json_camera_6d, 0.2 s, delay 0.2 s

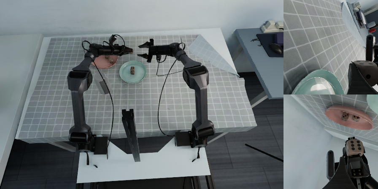R -11 -270 1030, -89 -7 44, -13 98 -11, 49. L -78 -278 1049, 89 -9 45, 45 -3 -89, 26. Camera 937, -2 -46 -89
{"right": {"position": [-0.011, -0.270, 1.030], "rotation": [0.427, 0.158, 0.890, -0.134, 0.985, -0.110], "gripper": 0.049}, "left": {"position": [-0.078, -0.278, 1.049], "rotation": [-0.097, -0.995, -0.014, 0.451, -0.032, -0.892], "gripper": 0.026}}

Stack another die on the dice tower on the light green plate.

{"right": {"position": [-0.045, -0.274, 1.046], "rotation": [0.430, 0.160, 0.888, -0.142, 0.984, -0.108], "gripper": 0.050}, "left": {"position": [-0.078, -0.278, 1.050], "rotation": [-0.095, -0.995, -0.015, 0.452, -0.029, -0.892], "gripper": 0.000}}
